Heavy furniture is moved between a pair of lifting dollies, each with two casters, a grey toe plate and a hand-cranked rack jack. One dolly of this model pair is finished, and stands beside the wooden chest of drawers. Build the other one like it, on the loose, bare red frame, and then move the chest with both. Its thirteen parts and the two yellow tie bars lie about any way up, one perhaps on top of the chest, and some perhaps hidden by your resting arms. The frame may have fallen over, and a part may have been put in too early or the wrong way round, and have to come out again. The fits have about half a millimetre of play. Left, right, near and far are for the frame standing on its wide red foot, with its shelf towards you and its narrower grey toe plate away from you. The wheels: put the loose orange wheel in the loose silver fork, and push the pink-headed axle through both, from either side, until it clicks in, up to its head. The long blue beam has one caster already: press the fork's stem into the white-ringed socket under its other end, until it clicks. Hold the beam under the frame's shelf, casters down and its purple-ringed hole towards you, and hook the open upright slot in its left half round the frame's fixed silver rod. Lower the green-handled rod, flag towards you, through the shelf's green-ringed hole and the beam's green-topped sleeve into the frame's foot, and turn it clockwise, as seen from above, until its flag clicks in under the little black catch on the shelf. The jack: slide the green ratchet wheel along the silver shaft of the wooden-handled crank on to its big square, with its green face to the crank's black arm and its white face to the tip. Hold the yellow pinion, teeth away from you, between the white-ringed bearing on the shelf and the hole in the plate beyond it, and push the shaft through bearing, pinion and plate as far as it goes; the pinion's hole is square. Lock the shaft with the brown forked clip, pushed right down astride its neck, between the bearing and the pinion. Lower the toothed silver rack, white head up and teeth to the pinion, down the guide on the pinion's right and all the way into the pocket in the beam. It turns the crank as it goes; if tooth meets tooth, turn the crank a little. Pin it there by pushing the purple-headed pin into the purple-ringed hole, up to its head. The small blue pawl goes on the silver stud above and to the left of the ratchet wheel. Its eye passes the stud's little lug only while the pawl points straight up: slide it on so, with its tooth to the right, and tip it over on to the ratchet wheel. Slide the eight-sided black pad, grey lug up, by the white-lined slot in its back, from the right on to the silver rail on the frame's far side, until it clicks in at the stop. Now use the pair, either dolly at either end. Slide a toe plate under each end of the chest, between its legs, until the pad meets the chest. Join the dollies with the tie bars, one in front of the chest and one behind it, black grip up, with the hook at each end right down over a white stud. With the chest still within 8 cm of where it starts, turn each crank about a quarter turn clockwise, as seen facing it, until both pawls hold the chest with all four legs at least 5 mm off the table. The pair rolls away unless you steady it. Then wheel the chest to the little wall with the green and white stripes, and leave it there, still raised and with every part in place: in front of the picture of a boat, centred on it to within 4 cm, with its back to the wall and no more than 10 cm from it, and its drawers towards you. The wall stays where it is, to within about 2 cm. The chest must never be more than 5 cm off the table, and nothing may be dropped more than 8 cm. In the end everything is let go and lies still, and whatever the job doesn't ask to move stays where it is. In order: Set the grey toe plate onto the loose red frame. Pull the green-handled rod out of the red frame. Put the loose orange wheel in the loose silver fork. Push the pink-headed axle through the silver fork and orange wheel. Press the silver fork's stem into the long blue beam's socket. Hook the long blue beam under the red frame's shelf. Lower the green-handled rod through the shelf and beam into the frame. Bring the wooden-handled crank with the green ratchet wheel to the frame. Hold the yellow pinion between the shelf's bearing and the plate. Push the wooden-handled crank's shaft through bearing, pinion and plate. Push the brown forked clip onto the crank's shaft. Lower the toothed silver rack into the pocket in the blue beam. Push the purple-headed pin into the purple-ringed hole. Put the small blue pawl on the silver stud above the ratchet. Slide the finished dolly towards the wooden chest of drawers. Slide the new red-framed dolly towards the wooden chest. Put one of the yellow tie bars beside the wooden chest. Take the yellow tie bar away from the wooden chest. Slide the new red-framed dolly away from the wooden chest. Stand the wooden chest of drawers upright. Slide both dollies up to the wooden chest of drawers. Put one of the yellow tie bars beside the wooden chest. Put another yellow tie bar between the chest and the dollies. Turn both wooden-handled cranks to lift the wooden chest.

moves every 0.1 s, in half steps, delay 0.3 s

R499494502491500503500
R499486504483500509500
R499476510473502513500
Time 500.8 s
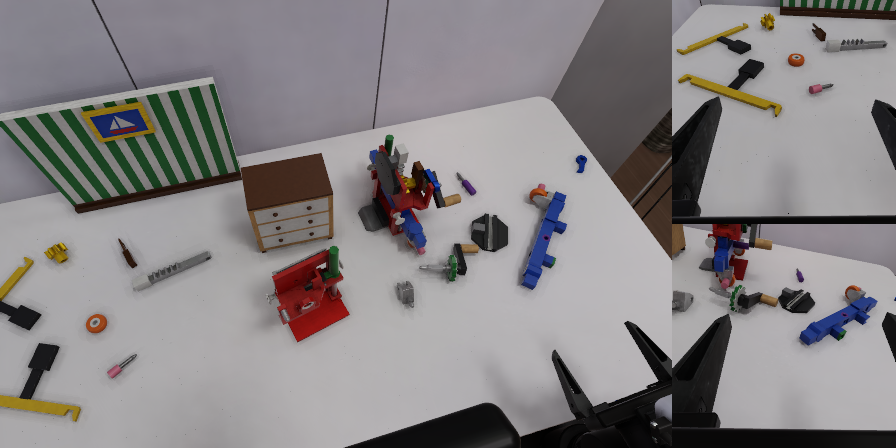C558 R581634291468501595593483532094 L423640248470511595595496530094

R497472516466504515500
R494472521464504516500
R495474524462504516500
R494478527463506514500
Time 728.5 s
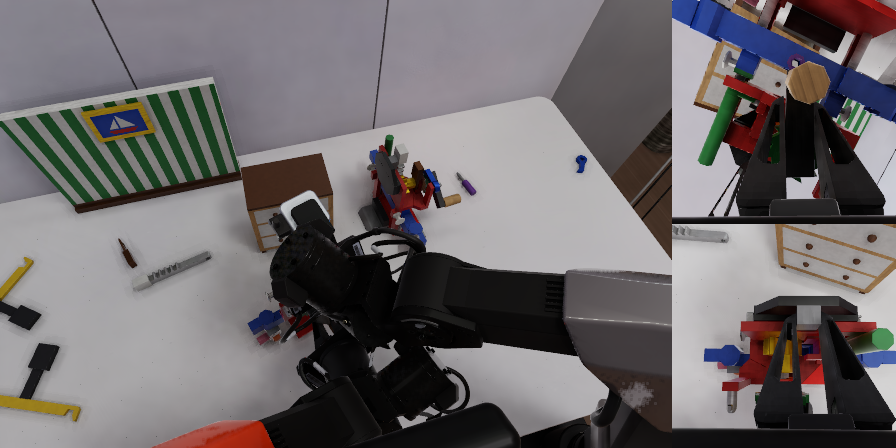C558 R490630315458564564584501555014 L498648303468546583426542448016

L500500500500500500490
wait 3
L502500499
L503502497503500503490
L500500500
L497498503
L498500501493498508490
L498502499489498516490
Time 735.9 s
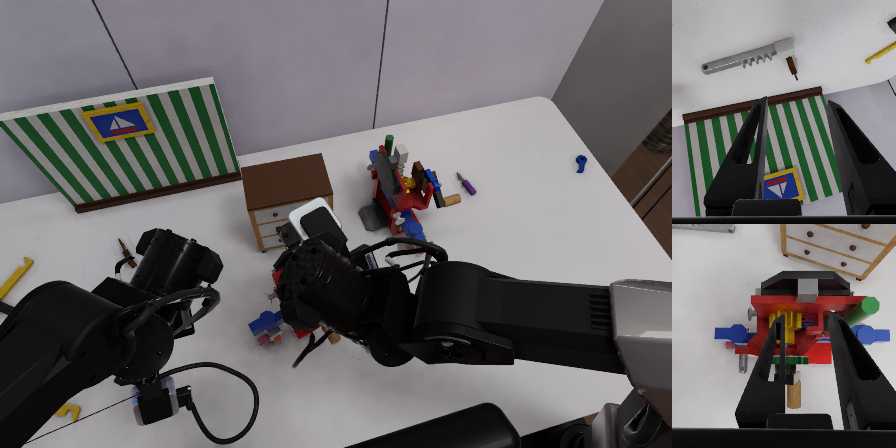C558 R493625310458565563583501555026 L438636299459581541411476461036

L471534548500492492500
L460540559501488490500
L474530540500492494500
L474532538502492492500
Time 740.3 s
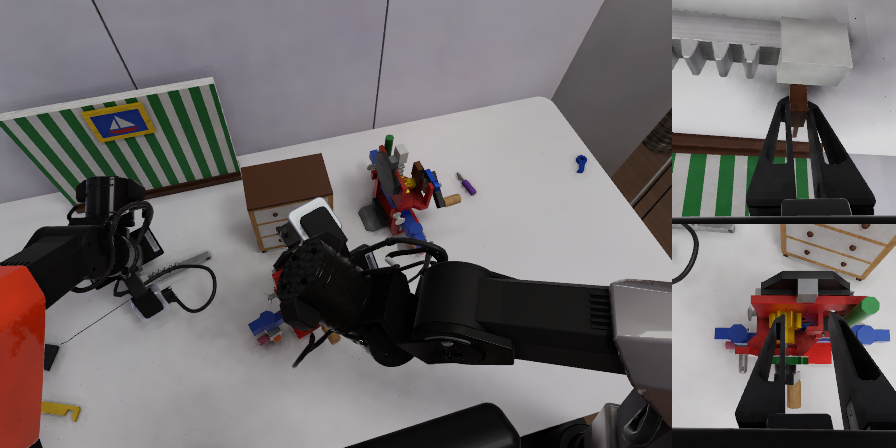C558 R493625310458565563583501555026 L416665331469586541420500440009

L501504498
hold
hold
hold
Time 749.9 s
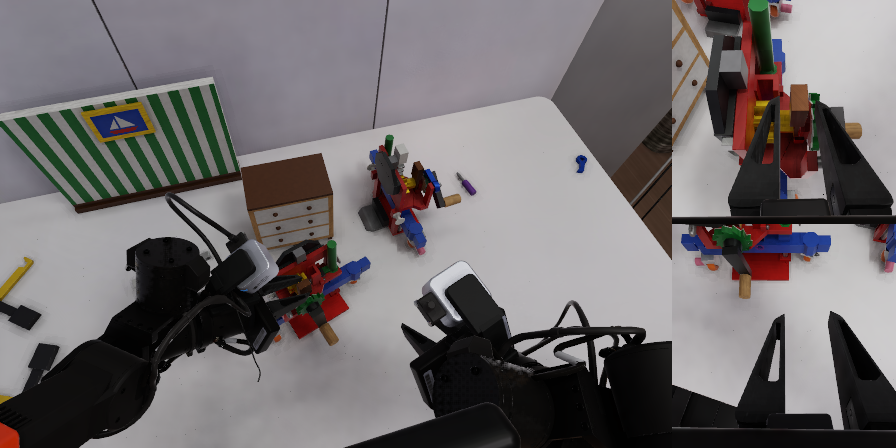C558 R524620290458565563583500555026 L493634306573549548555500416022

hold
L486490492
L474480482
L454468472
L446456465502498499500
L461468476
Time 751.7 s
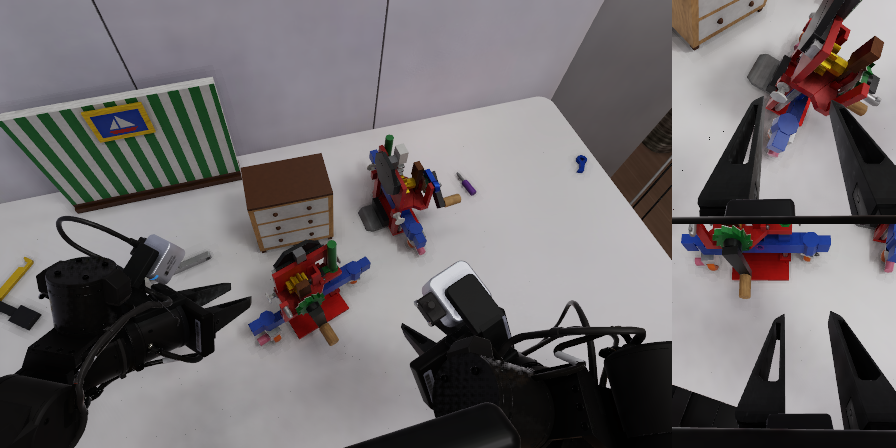C558 R524620290458565563583500555026 L470634304562553559579458455040

L466514511477472485500
L466518511475470486500
L468518509475470486500
L467516511475472484500
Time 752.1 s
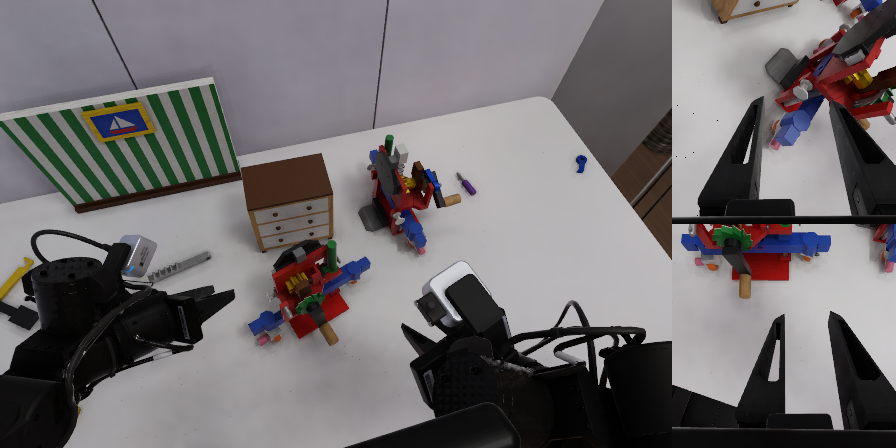C558 R524620290458565563583500555026 L464637305556556561580443479040

L467514511477472485500
L467514513477472485500
L467514511475472486500
L465514513475470486500
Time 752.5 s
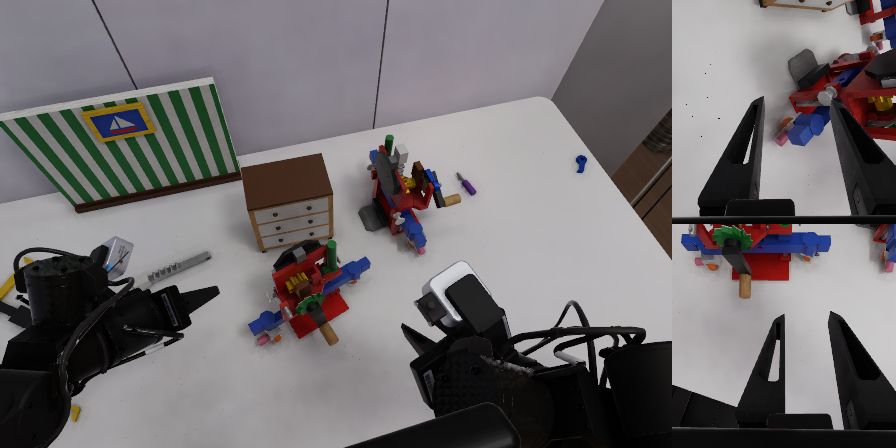C558 R524620290458565563583500555026 L458641307550561562574434506040

L465514513477470485500
L466514511477472485500
L466516511475472486500
L467514513475470486500
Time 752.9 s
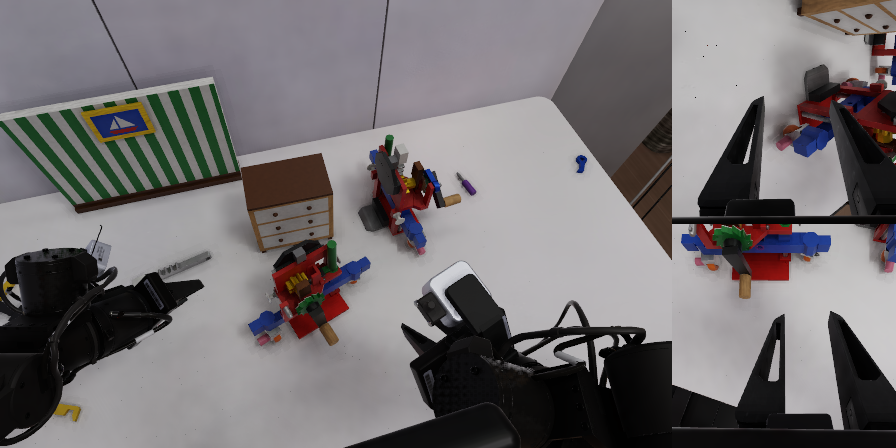C558 R524620290458565563583500555026 L452644308544567560563429532040

L467514513475470484500
L467514513477472485500
L465514513477472487500
L467514511475472486500
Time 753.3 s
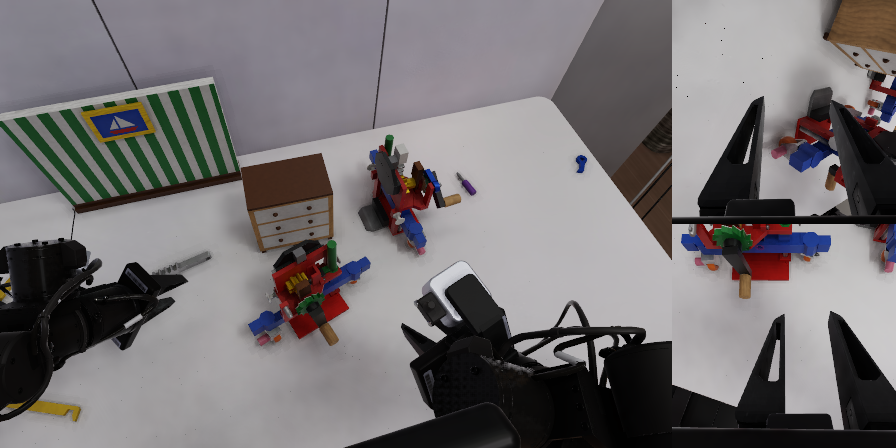C558 R524620290458565563583500555026 L445647310540572556546431556040

L467514511475472484500
L467514511475470484500
L467516513475470484500
L467514513475472484500
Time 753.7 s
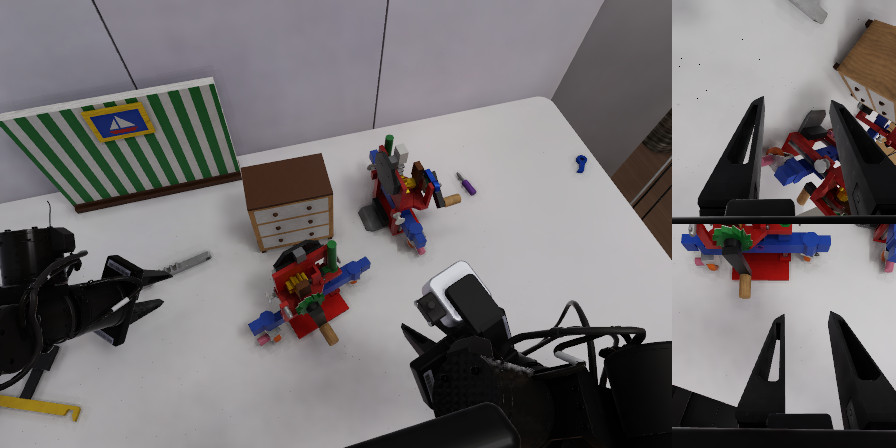C558 R524620290458565563583500555026 L439649312537577551527438574040

L465516513475472484500
L467514511475472484500
L467516511475472484500
L467516513475472484500
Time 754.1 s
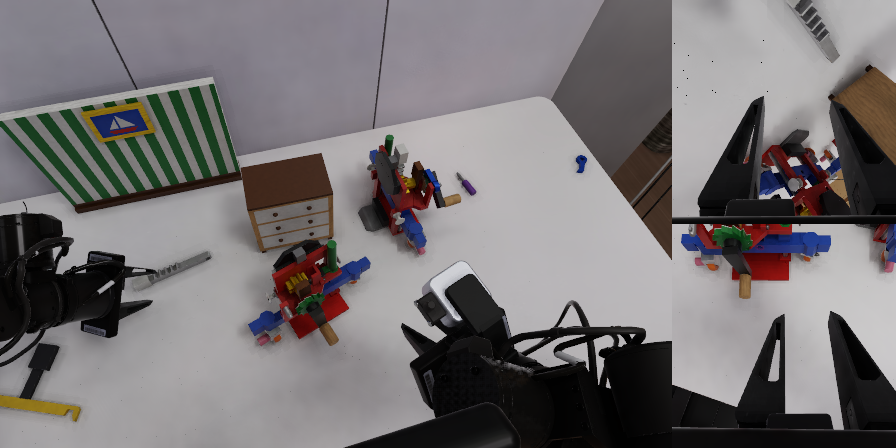C558 R524620290458565563583500555026 L433652313536582545504451587040

L467516513475472484500
L467516511475472484500
L469516512477474485500
L474516511481476488500
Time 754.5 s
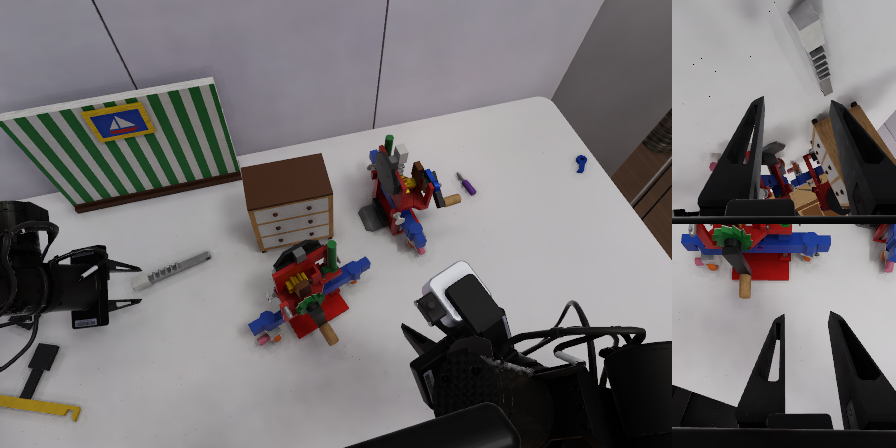C558 R524620290458565563583500555026 L427655315537585538481467592040

L479514508484482491500
L488508505491490495500
L490506505493492494500
L488504505492490493500
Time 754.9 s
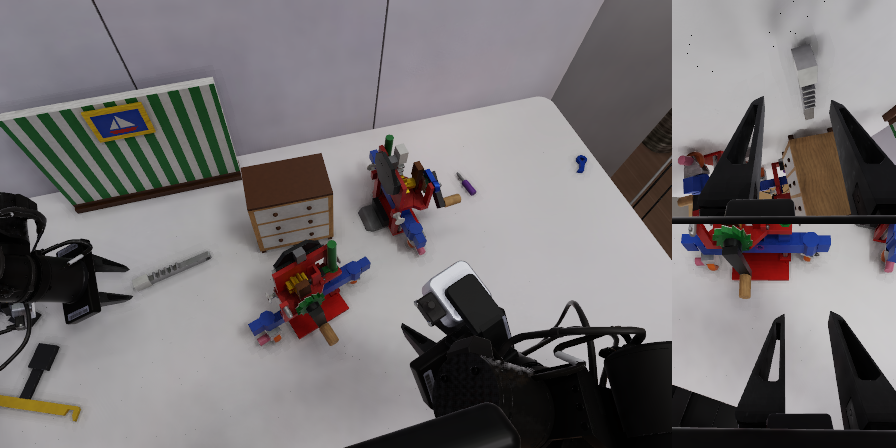C558 R524620290458565563583500555026 L422657316538587532464482592040

L484506506490488493500
L486508506490486493500
L486508504492488493500
L491504503495494496500
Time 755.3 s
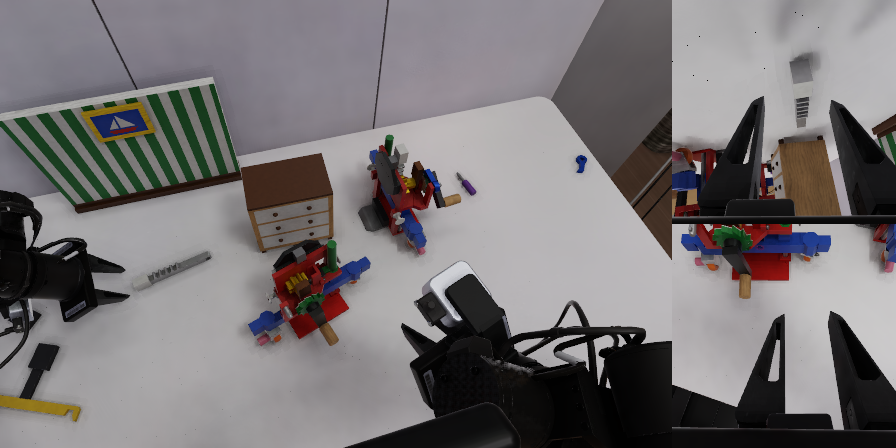C558 R524620290458565563583500555026 L420658317539587529458489590040

L495502503
hold
hold
hold
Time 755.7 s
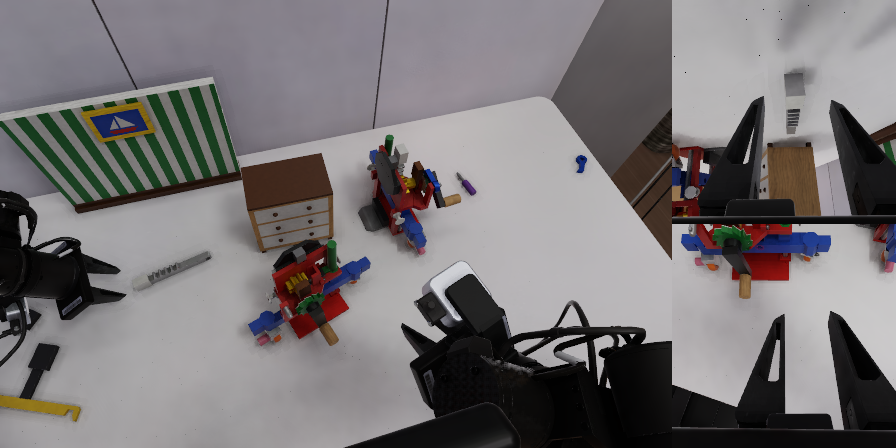C558 R524620290458565563583500555026 L418660317540587528453494588040

L509508505499500498492
L518516510497500495492
L520522510498500493495
L518520510
L511512505
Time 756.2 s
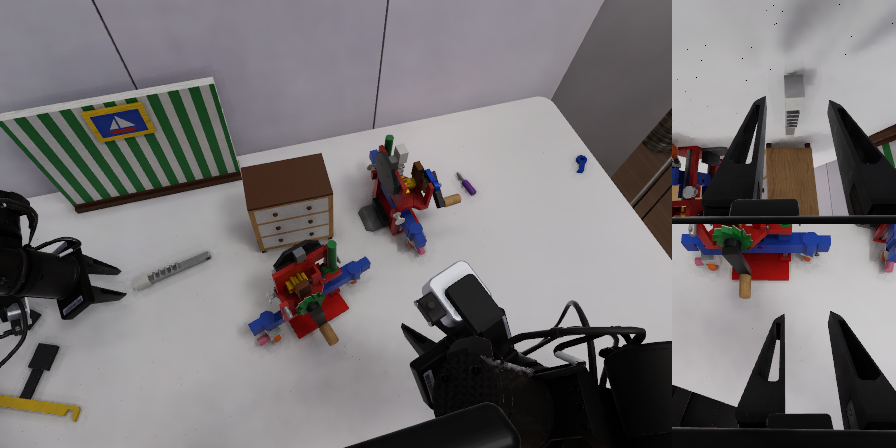C558 R524620290458565563583500555026 L419661317541587527452496587033

L510512503
L507512504
L508516502
L510516503
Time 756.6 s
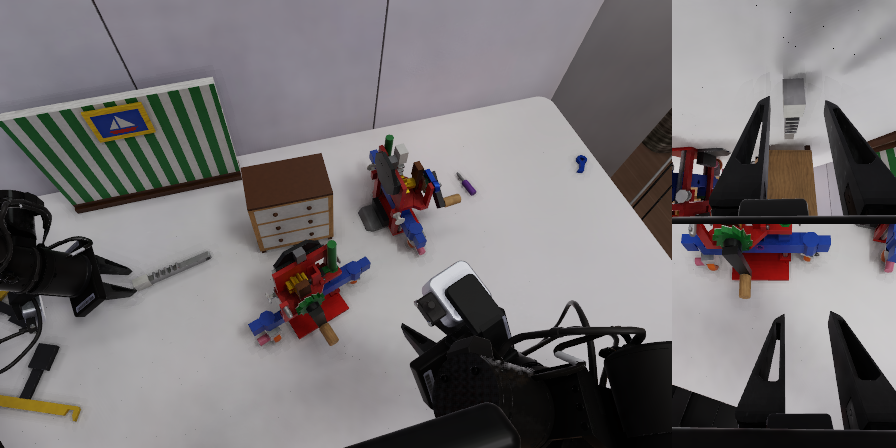C558 R524620290458565563583500555026 L421663319543586528452496588032

L510516503
L506510502
L502504501
L502502501498500499468
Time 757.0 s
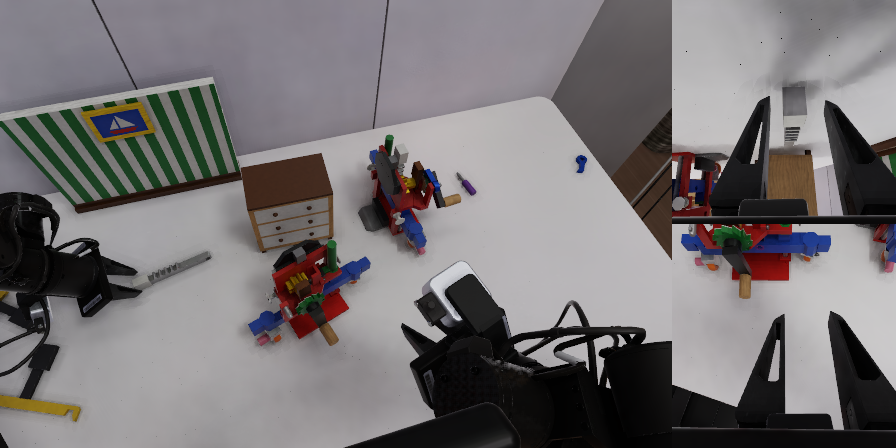C558 R524620290458565563583500555026 L423665320543586528452496588032

L502502501498500499468
L502502499498500499480
L500500500500500500487
L500500500500500500487
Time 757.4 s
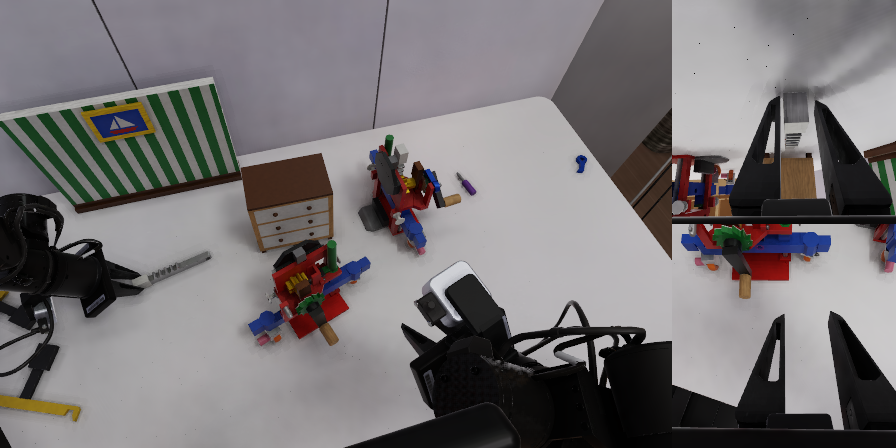C558 R524620290458565563583500555026 L423666320544586527452497588014

L500500500500500500487
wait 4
L500478500
L499454502503502503490
L502454501511514512490
L507464498518524518490
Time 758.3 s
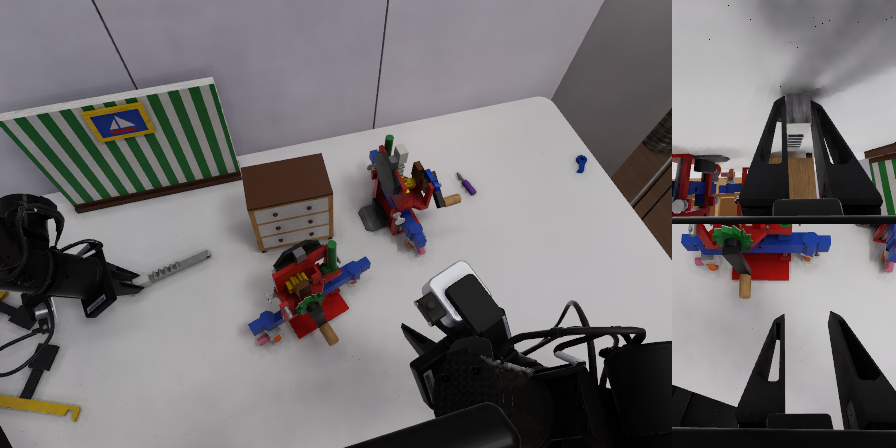C558 R524620290458565563583500555026 L423666320544586526452499588014

L512474493519528520490
L512478493519530520490
L514476496520532518490
L515474498520530518490
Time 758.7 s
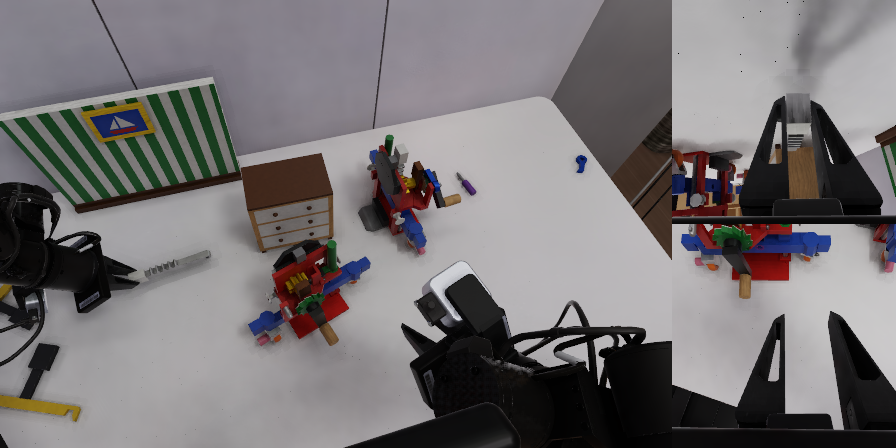C558 R524620290458565563583500555026 L424660319539588527465487593014

L517472499520530518490
L520468497520532518490
L521464500520532516490
L523462500522532517490
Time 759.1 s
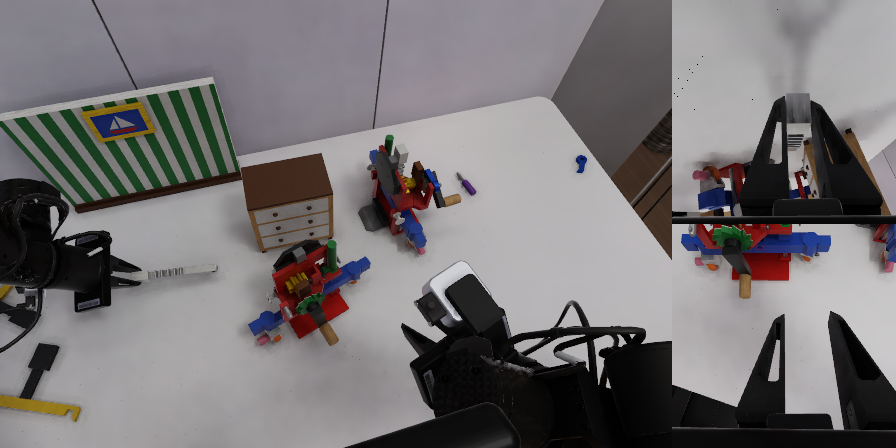C558 R524620290458565563583500555026 L427657319533589530488472595014

L526458504523532515490
L528454504523532515490
L529450502523530515490
L531450501523530515490
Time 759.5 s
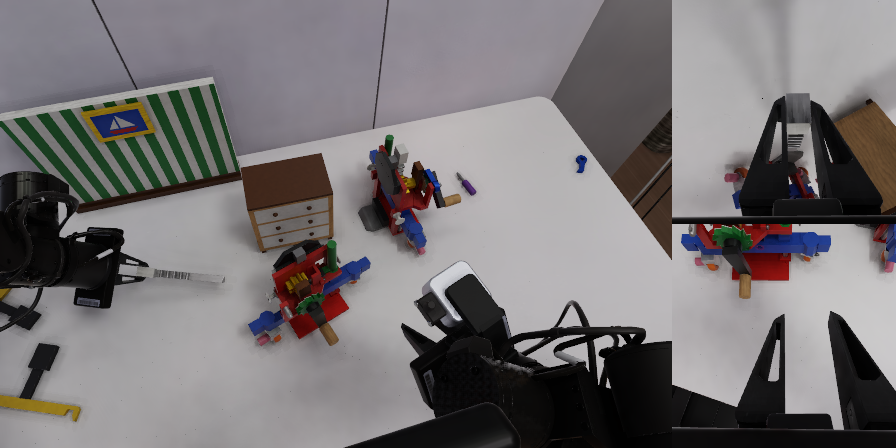C558 R524620290458565563583500555026 L431651319531589534514460591014

L533446501525532514490
L532444503525534514490
L534440504526532512490
L537440501524532511490
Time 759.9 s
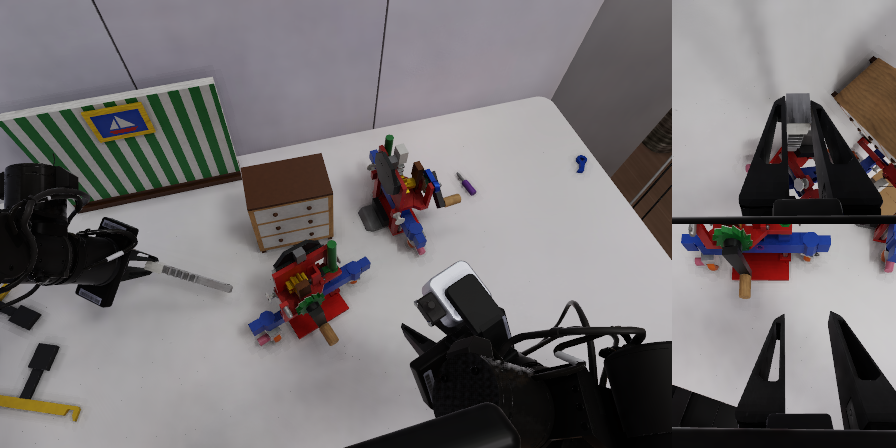C558 R524620290458565563583500555026 L437644319530587539538452579014

L540440497524532511490
L541440495524532511490
L542438494524532509490
L542438492524532509490
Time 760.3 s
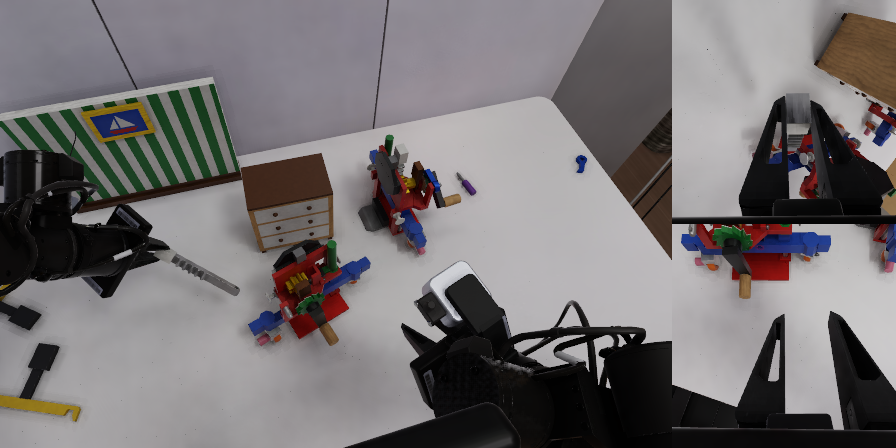C558 R524620290458565563583500555026 L444634320533583545558445560014

L540438491526532510490
L543438488527534508490
L544438486525532507490
L544440486525532507490
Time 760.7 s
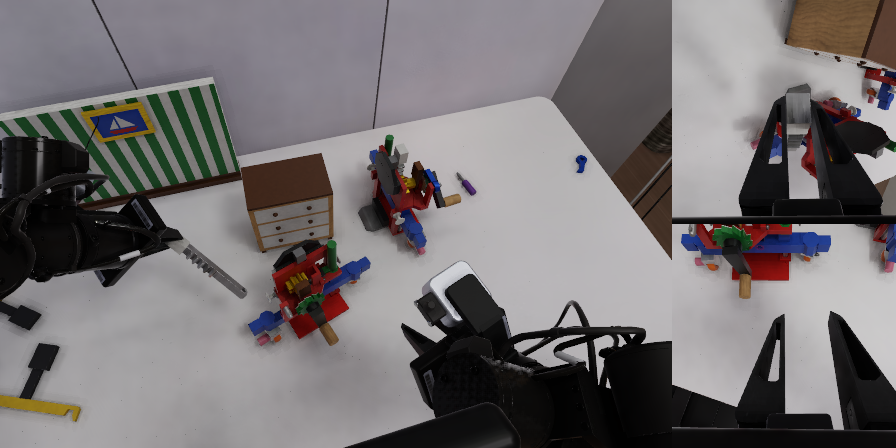C558 R524620290458565563583500555026 L452624319537578550574443536014

L544442486527532508490
L544444484527532508490
L545444482527532506490
L543446481527532506490
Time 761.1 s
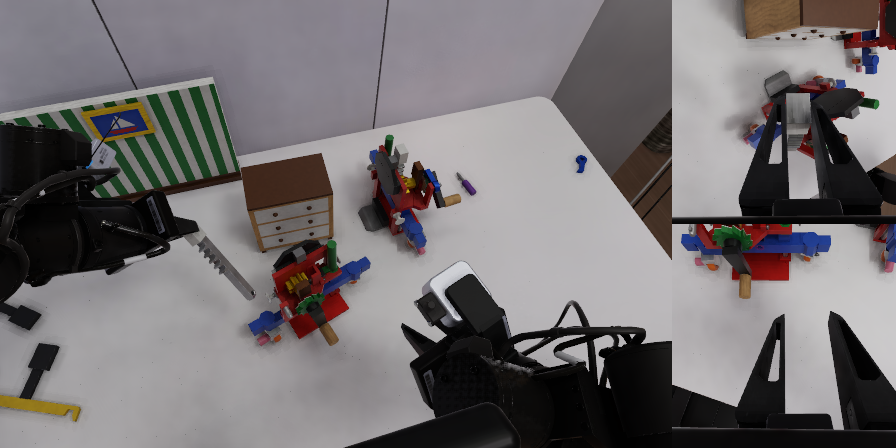C558 R524620290458565563583500555026 L461614316544573553582444509014

L541448483527532506490
L542450483527532506490
L542454483527530508490
L542458483527530508490
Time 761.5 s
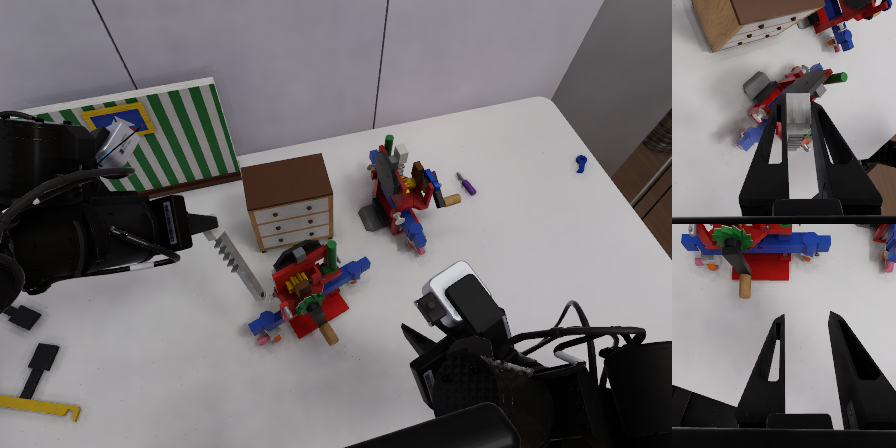C558 R524620290458565563583500555026 L469605313552566554584449480014

L541464487527530506490
L539468489527530506490
L540478493527530508490
L541488495527530508490
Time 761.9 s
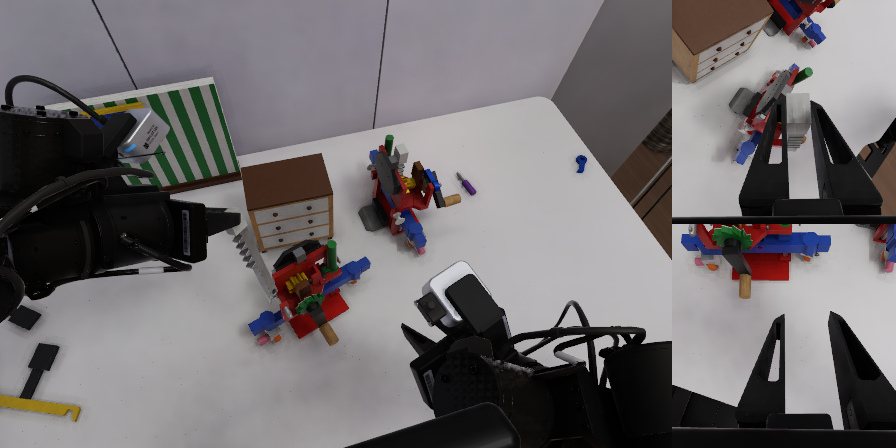C558 R524620290458565563583500555026 L478599311560560553580460455014

L543496504529530509490
L542504506528528510490
L539516509524526509490
L534526512520524510490
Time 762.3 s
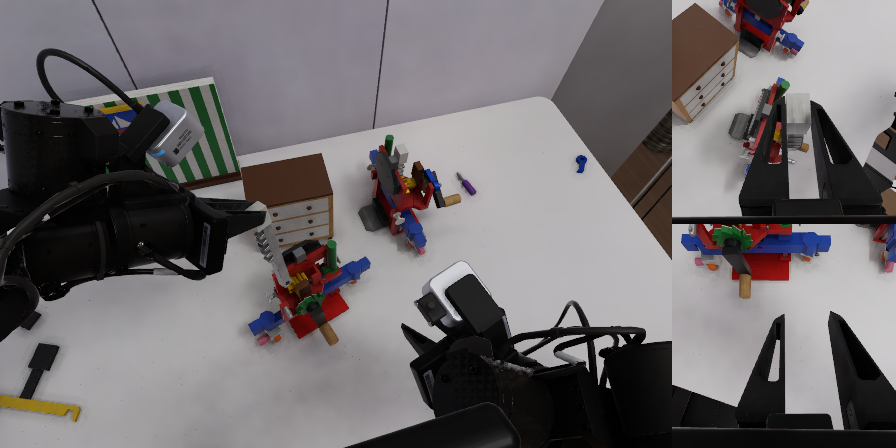C558 R524620290458565563583500555026 L485595310567554551570476432014

L523524513516516509490
L516524509511510505490
L511522505508506502490
L506520502504506501490
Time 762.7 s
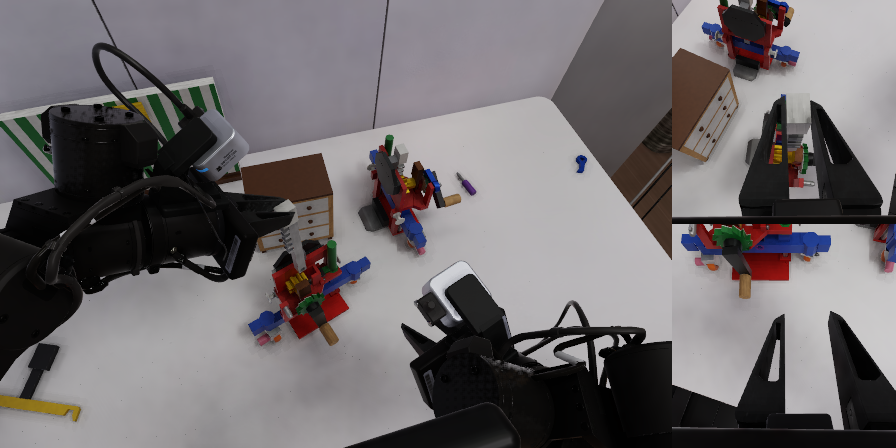C558 R524620290458565563583500555026 L492598312571551548560492420014

L506514502504506501490
L504512501506504502490
L503512503506502502490
L504514501504504501490
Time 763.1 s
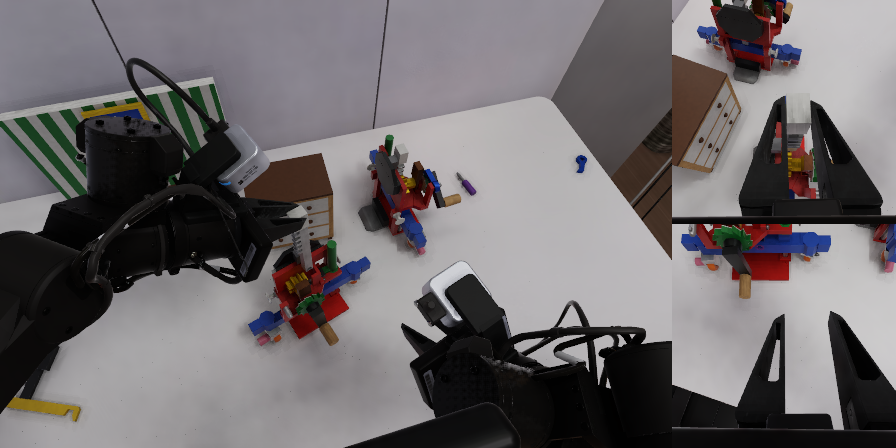C558 R524620290458565563583500555026 L494603313572551547556496418014

L504506501
hold
hold
hold
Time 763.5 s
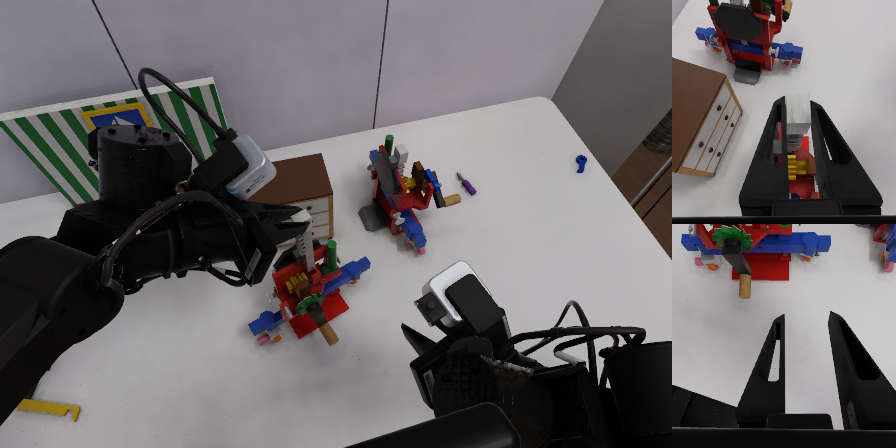C558 R524620290458565563583500555026 L494605314572551547555498417014

hold
L499502498
L499506498502498501490
L499510498
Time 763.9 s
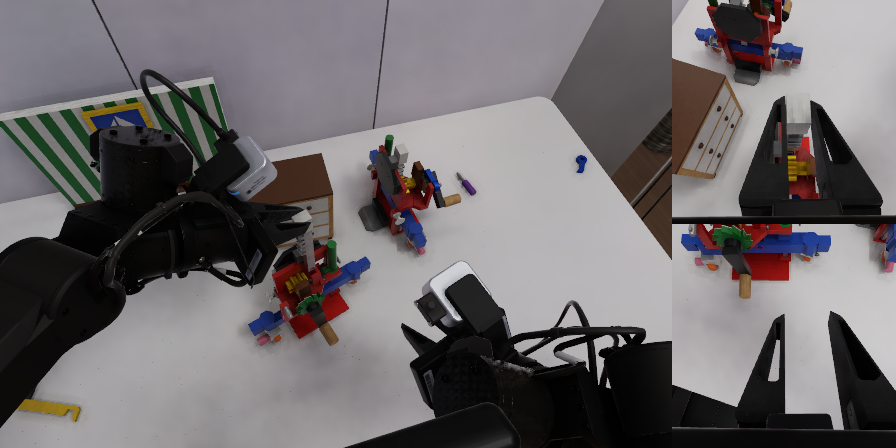C558 R524620290458565563583500555026 L494605314573551547555498416014

L499510498
L499508498
L498508499
L498508501
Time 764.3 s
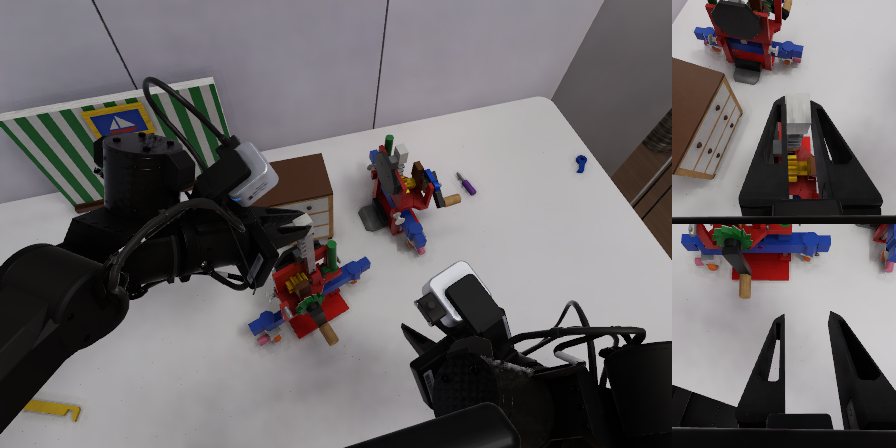C558 R524620290458565563583500555026 L495608314573550547555499416014

L496510501
L496510499
L498512499
L498510499
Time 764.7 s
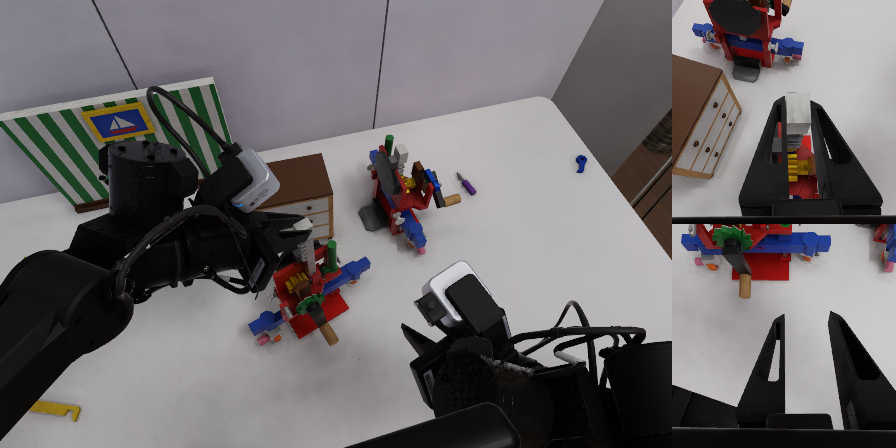C558 R524620290458565563583500555026 L495610314572550547555499416014

L498512499
L498510499
L498510499
L498510499
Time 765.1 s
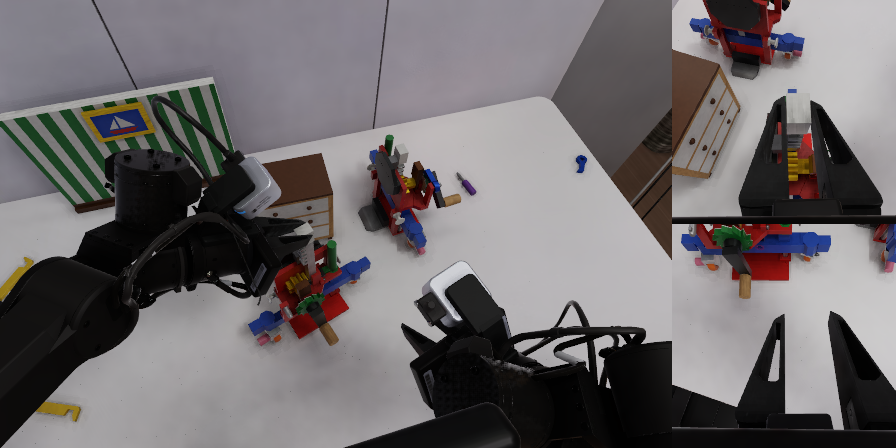C558 R524620290458565563583500555026 L495612314572551547555499416014

L498512499
L498510499
L498510499
L498510499
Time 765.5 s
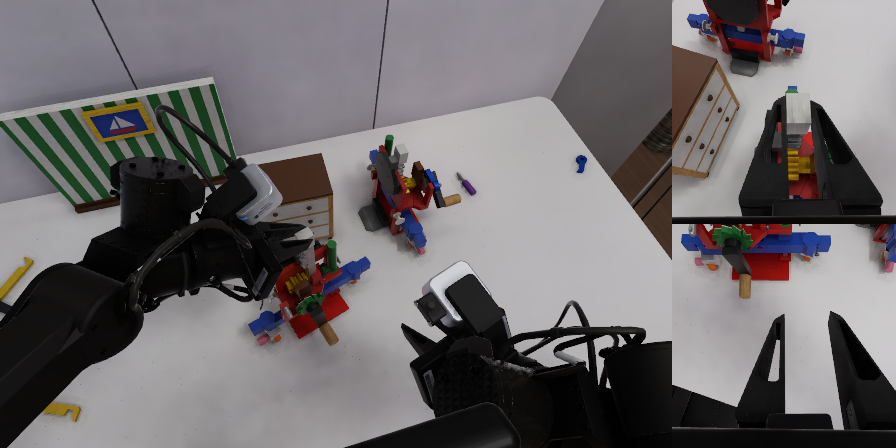C558 R524620290458565563583500555026 L495615314572551547555499416014

L498510499
L498510499
L498512499
L500514500
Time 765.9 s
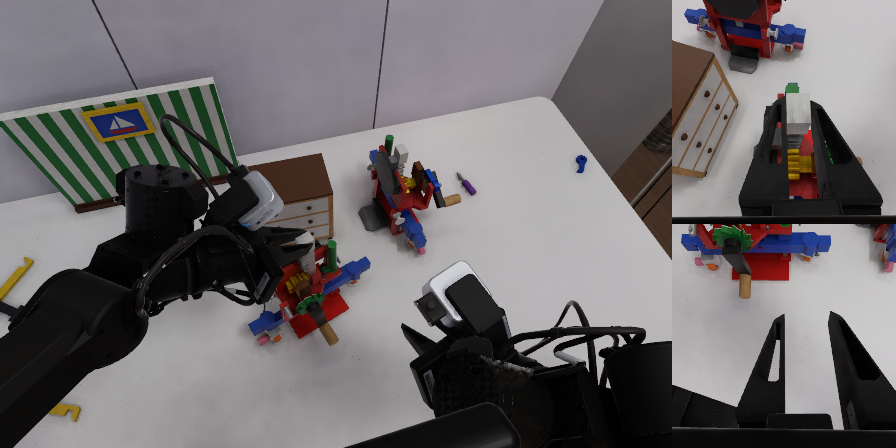C558 R524620290458565563583500555026 L495617314572551547555499417014

L500510500
L498510501
L498512501
L498512501
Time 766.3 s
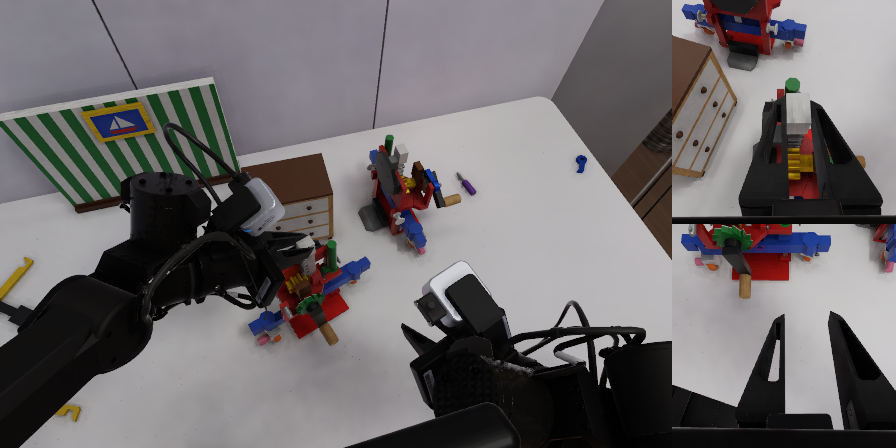C558 R524620290458565563583500555026 L495620314572550547555499417014

L498514499
L500514500
L500514500
L499514502
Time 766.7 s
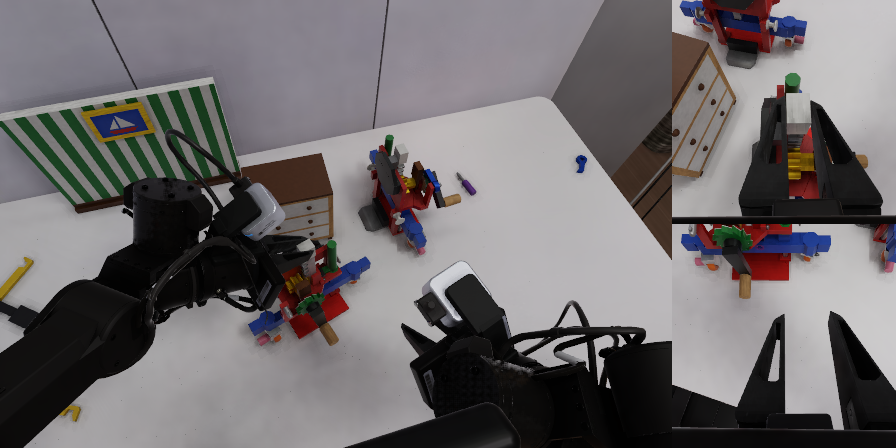C558 R524620290458565563583500555026 L495622314572550547555499416014

L498514501
L498512499
L498514499
L498518499
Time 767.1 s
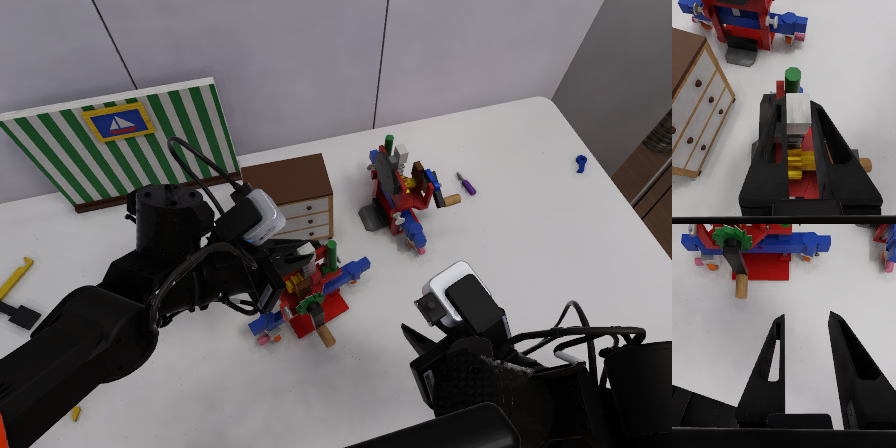C558 R524620290458565563583500555026 L495624314573550548555500417014

L498516501
L499512502
L499506502
L498504499
